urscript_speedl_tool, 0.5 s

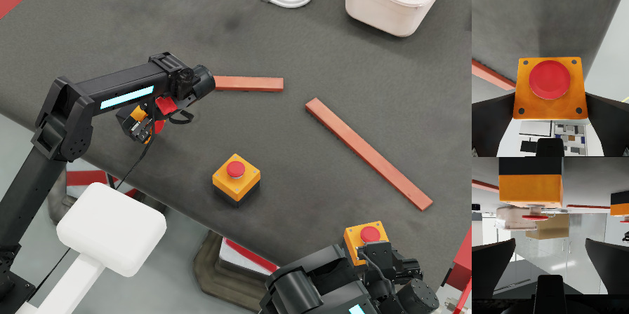R 248 1247 673, -9 30 95, -99 3 -10, 84. L -199 1264 1020, -44 81 39, -57 8 -82, 77. Camera 1350, 0 81 58, 100 0 0

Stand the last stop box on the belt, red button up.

speedl(in_tool([0.000, 0.000, 0.000, 0.00, 0.00, 0.00]), a=5) # right
rq_move(0) # right
speedl(in_tool([-0.036, 0.008, 0.030, 0.00, 0.65, -0.13]), a=5) # left
rq_move(77) # left
